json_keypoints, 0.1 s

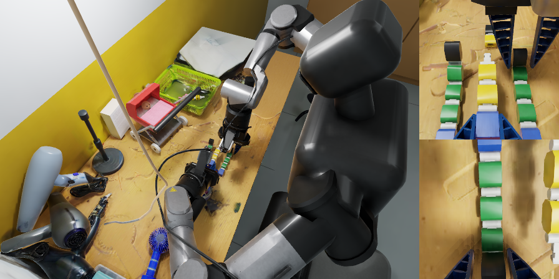R 297 -74 26, -1 15 -99, 100 6 0, 28. L 335 33 52, 5 -90 -44, -100 -6 1, 18. Camera 118 469 866, 27 -53 -81, -89 -45 0
{"right": {"points": [298.1, -92.1, 144.7, 272.8, -74.9, 26.2, 321.1, -72.1, 26.2]}, "left": {"points": [328.9, 141.0, 104.5, 315.7, 32.3, 51.9, 353.7, 34.4, 51.7]}}

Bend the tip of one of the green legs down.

{"right": {"points": [298.6, -94.3, 157.1, 273.0, -77.6, 38.5, 322.2, -74.9, 38.5]}, "left": {"points": [328.8, 140.9, 104.5, 324.7, 32.7, 52.0, 344.6, 33.8, 51.8]}}
